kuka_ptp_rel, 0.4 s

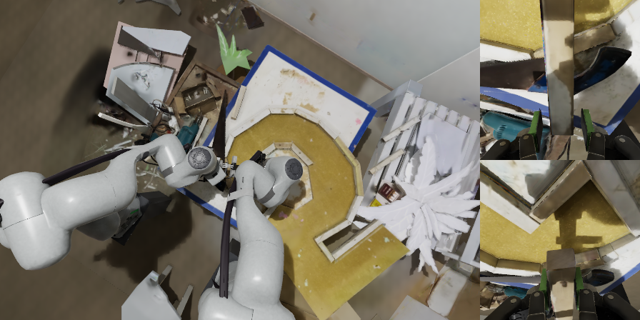R joints 17 6 -1 -136 28 136 61, 447 -115 196, -14 29 -95, -90 -43 0, 28. L joints 2 -2 -38 -146 -2 143 32, 368 50 201, 0 0 -100, -90 -43 0, 49. Camera 377 -93 1359, 7 4 -100, 53 -85 0

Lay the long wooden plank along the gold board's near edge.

R: PTP_REL {A1 -2.90, A2 0.56, A3 -2.74, A4 1.10, A5 -1.11, A6 -2.10, A7 -4.12}
R: GRIP(0.4)
L: PTP_REL {A1 -0.19, A2 -7.90, A3 1.77, A4 -1.87, A5 -7.24, A6 -5.72, A7 5.19}
L: GRIP(60.4)
